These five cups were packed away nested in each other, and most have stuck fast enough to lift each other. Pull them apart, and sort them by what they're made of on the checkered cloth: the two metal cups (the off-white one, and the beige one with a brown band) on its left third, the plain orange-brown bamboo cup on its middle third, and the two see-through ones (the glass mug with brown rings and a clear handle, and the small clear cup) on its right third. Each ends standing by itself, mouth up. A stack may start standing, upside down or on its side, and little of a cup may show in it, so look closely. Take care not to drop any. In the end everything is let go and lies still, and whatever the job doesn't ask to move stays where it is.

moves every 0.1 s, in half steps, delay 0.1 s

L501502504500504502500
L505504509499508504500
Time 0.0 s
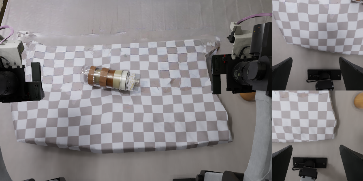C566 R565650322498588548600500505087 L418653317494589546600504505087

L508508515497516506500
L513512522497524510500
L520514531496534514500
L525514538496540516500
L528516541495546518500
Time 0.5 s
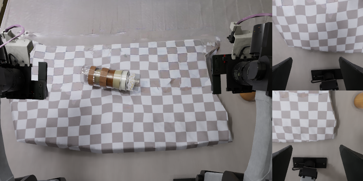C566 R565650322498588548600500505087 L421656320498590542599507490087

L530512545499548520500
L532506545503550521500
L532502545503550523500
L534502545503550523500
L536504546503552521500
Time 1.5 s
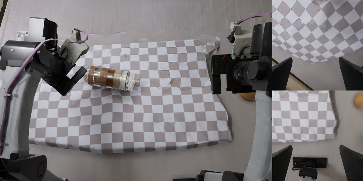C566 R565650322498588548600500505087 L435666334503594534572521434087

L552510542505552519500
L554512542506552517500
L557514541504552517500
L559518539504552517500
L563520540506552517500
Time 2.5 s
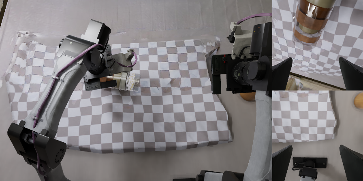C566 R565650322498588548600500505087 L458679346506595529512528405087

L554540520500540512500
L537534511498530512500
L527534510499522510500
L523532509501518508500
L519532507499514506500
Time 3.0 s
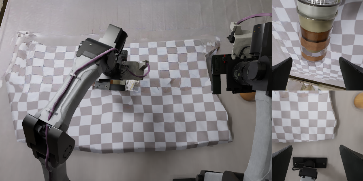C566 R565650322498588548600500505087 L467686350507595529490530405087

L518532503499512506500
L514526502499510506500
L512524502497508506500
L512524504497508504500
L512526504499506504500
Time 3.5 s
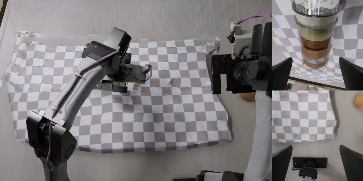C566 R565650322498588548600500505087 L468690351506596528485529405087

L512524504499506504500
L508520499497506504500
L508514499
L506512499
L506512499
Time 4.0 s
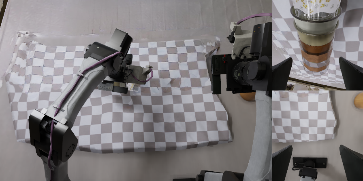C566 R565650322498588548600500505087 L469691351506596528484529406087

L506512499
L506510499
L506510499
L506510499
L506510499
L506510499
L506510499
L506510499
L506510501
L506508501
L506508499
L506506499
L506504501
L506506501
L506506501
L506506499
L506504501
L506506499
L504506499
L504506501
L504504499
L506504501
L506504501
L508516503
L509528507
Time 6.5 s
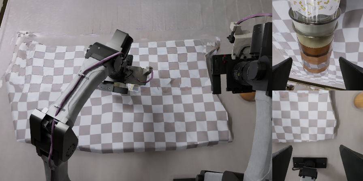C566 R565650322498588548600500505087 L469692351506596528483528406087

L509548509
L509562509
L507566509
L507564509
L505552507
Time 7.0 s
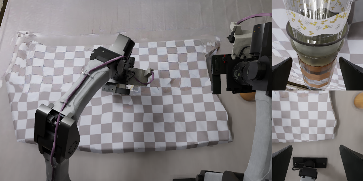C566 R565650322498588548600500505087 L471703355506596528483529406087

L503544505
L502528502
L500518500
L500510500500502502460
L500508500500500502460
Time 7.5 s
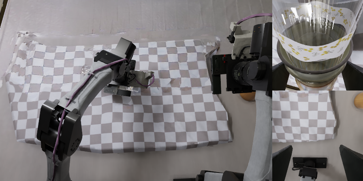C566 R565650322498588548600500505087 L471708355506596528482528406076

L500506500500500500460
L500506500500500500460
L500506500500500500460
L500506500
L501480508506500501490
L502454514510500499490
L505416519517500496490
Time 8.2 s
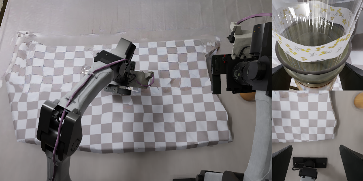C566 R565650322498588548600500505087 L471708355506596528482528406077

L506376525523498493490
L519362533531492480490
L531360539537484467490
L534368527537480457490
L537360522538476449490
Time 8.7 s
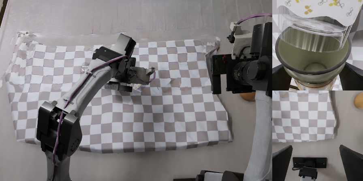C566 R565650322498588548600500505087 L474702357511594531489532406077

L536356513538474445490
L531368498532474446490
L527384492526476445490
L526390490522478445490
L526390486523482443490
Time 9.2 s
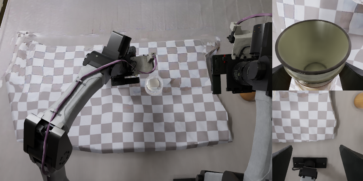C566 R565650322498588548600500505087 L482691358532581548515546413077

L529384482523484441490
L528378478523486439490
L526378475521488438490
L525380469519492438490
L523384467517494438490
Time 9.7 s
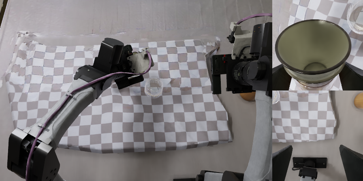C566 R565650322498588548600500505087 L488685355550564558539544419077

L522386461517496438490
L521388457515498438490
L518390448515502438490
L516392444513504437490
L513398437513508437490
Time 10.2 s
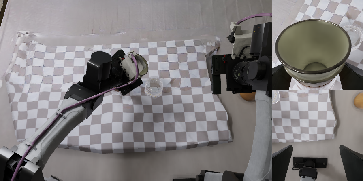C566 R565650322498588548600500505087 L492680348566541563555531423077

L512404431511510439490
L509414423511514441490
L508422416509518441490
L505438412506520444490
L501454409501520450490
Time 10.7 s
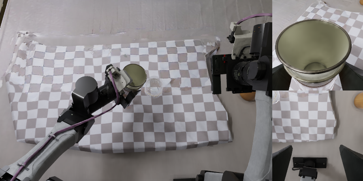C566 R565650322498588548600500505087 L494677334578514561560514421077

L501452436501516464490
L501464452502514472490
L500468462508512475490
L498482469509510479490
L499492480506508487490
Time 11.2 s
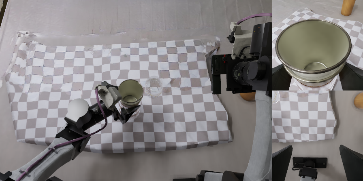C566 R565650322498588548600500505087 L493683323583505556556501417077

L503486492505506491490
L502492498503504492490
L502500498501504494490
L500504498
L501506496
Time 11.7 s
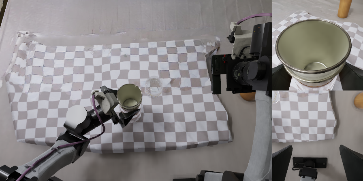C566 R565650322498588548600500505087 L493684323584500555555501416077

L501508496
L501510496
L501514496
L501516496
L501518496
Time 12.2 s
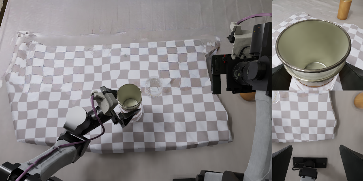C566 R565650322498588548600500505087 L493684323584498555555500416077

L501510496
L499502496497502506490
L499502496497502506490
hold
hold
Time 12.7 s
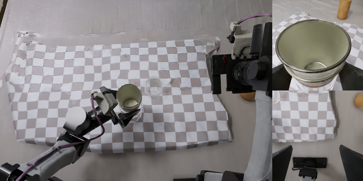C566 R565650322498588548600500505087 L493684322584499555555500416077

hold
hold
hold
hold
hold
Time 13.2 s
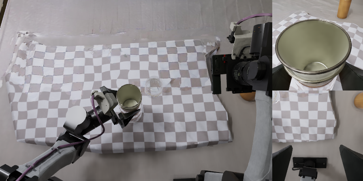C566 R565650322498588548600500505087 L493684322584500554554500416077

hold
hold
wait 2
R495502505504498503500 L500500500500502500514
R488504510508496503500 L500500500500502500512
R476506515515494508500 L500500500500500500510
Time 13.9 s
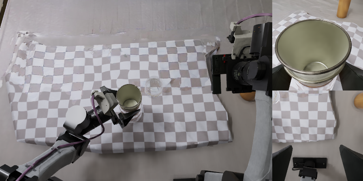C566 R565651324498587549600500505087 L493686322585503553553500415086

R464504513521490511500 L499490504
R449498503528486518500 L488486500503496496500
R438496495533484523500 L477484495503496494500
R431496486536480528500 L456476481503496494500
R426498481536478532500 L442468467505498495500
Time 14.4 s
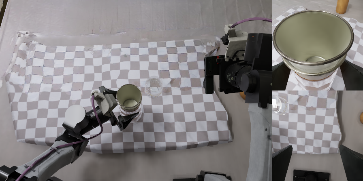C566 R559654327488578562599505513087 L491687321585504553553500415087

R423502475536474532500 L441464461507500493500
R421504470534472531500 L447464460507502493500
R422508466532470531500 L461476466505502495500
R422510466532468531500 L470478471505502495500
R422516466530466529500 L485484482503502494500
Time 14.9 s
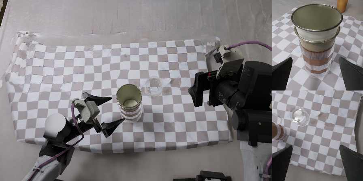C566 R548656325467555577594514530087 L479683315584503554554500416087

R420520464528464526500 L494488489
R423526462529462522500 L499490496
R423530462527462520500 L498490498
R423534462526460518500 L496490499
R422538464526460518500 L496490499501496496500
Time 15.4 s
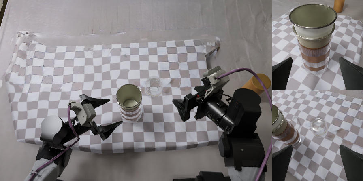C566 R533662321442527577582513556087 L478682313586502552552501414087

R422542466524460516500 L496490501503496496500
R420546464520460513500 L498488502503496496500
R420542468519462511500 L498488502503494494500
R423540473517466511500 L498488502503494494500
R448528480507478507500 L495486503503494494500
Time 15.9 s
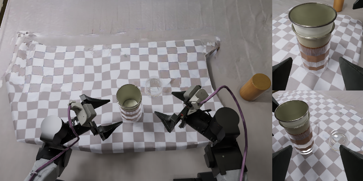C566 R517668317422505563563502578087 L478683312586503552552500414087

R456528485501484504500 L495484503505494495500
R455520491503486505500 L497484504505494495500
R461518492503490505500 L497484504505494495500
R468518497499494504500 L497484504503494494500
R473514502 L497486504503494494500
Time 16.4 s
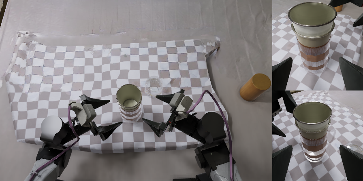C566 R507672315415501553553500585087 L478683312586503552552500414087

R477512505497500504500 L497484504503494494500
R481510505 L495484503503494494500
R491508505 L495484503503494494500
R491508505 L497484504503494494500
R489504506499502504500 L497486504503494496500
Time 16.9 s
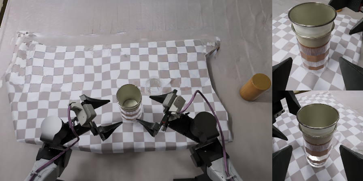C566 R503673316414500552552500586087 L478683312586503552552500414087

R485506506 L497486504503494496500
R487508506 L497484506505494495500
R493508503 L497482506505494495500
R498504502 L497484506505494495500
L497486506503494494500
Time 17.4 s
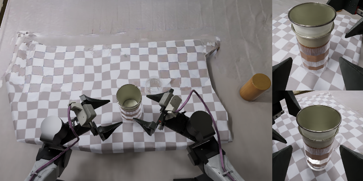C566 R501674317414500551551500586087 L478683312586503552552500414087

L497486506503494496500
L497488504503494496500
L497486506503494494500
L497484506505494495500
L497484506505494495500
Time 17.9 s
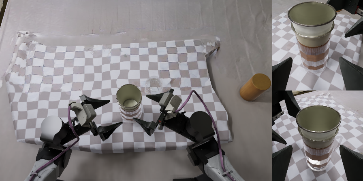C566 R501674317414500552552500586087 L478683312586503552552500414087

L497486504503494496500
L497486504503494496500
L497486506505494495500
L497484508505494495500
L497486506503494494500
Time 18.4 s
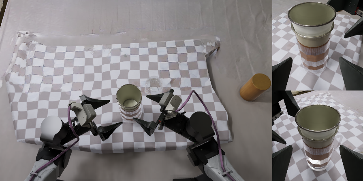C566 R501674317415500552552501585087 L478682312586502552552501414087

L497490504501494496500
L497490504501494496500
L497488506503494496500
L497486506503494494500
L497486506503494494500
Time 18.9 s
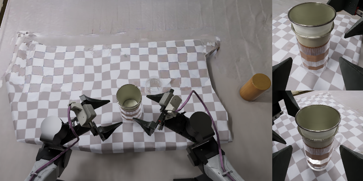C566 R501674317415500552552501585087 L478683312586503552552500414087

L497486506503494494500
L497488506503494496500
L497488506503494496500
L497486506503494494500
L497486506503494494500
L497486506503494496500
L497488506503494496500
L497486506503494494500
L497484506505494495500
L497486506505494495500
L497488506503494496500
L497488506503494496500
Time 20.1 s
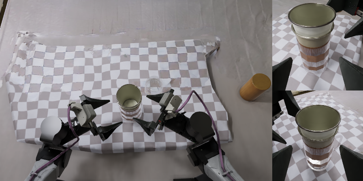C566 R501674317415500552552501585087 L478683312586502552552500414087

L497488506503494496500
L497486506503494494500
L497486506503494494500
R488488510502500500500 L497488506503494496500
R479478521504500501500 L497488506503494496500
R465478535 L497486506503494496500
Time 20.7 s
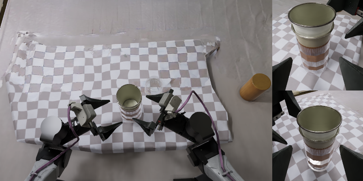C566 R500675317414500551551501586087 L478683312586503552552500414087

R457472548504504503500 L497486506503494494500
R452472552506506503500 L497484506505494495500
R454478552504508501500 L497486506505494495500
R459482545504506501500 L497488506503494496500
R464480537504504503500 L497488506503494496500
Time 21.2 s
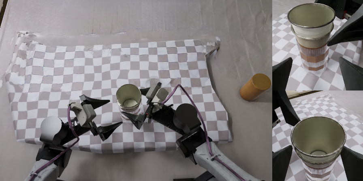C566 R490674323414500551551501586087 L478683312586502552552500414087

R476480527 L497488506503494496500
R487480522 L497486506503494496500
R494490515502504500460 L497488506503494496500
R496500512500504498460 L497486506505494495500
R497500510500502498460 L497484506505494495500
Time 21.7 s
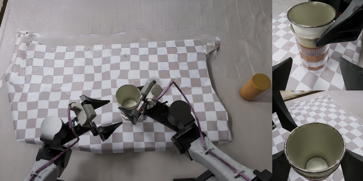C566 R489674325415500552552501585079 L478683312586503552552500414087

R495500507500500498460 L497486506503494494500
R495500507500500498460 L493484505501494496460
R495500507 L487482506499494496460
R495508507 L478470509497492495471
R495518507 L472454510497490495493
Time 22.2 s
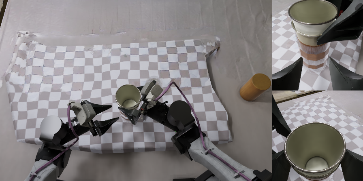C566 R489674325415500552552501585079 L476685312585506553553496415045

R495518507 L470428514495490495500
R497518506 L469406520497488495500
R497518506 L472392524495486495500
R499518506 L478388527490486497500
R499518506 L485386534486484498500
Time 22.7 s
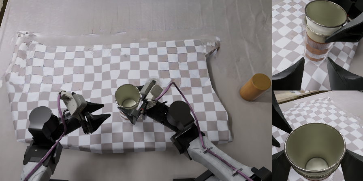C566 R488674325415498552552501585079 L470677313581517556559482421041

R499518506 L488384539486482500500
R497518506 L493394547481476503500
R497518504 L496402552479474507500
R499516504 L504412557478472513500
R499516504 L512420558479472519500
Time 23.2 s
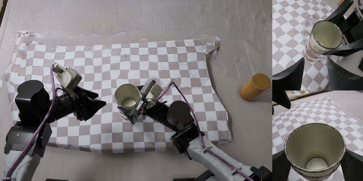C566 R488674326415498552552501585079 L470662317576533556565469430041

R499516504 L516434559480472525500
R499516504 L518446559484472528500
R499516504 L520460557487474532500
R499516504 L520472556489474535500
R499516504 L521482550492476539500
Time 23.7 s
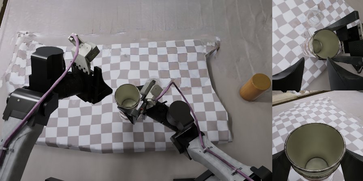C566 R488674326415498552552501585079 L475655323563560550576469443041

R499514504 L522490546494476542500
R500514502 L520498541498478542500
R500514502 L519504537502480543500
R500514502 L510506530504480539500
R500514502 L506506525507482535500
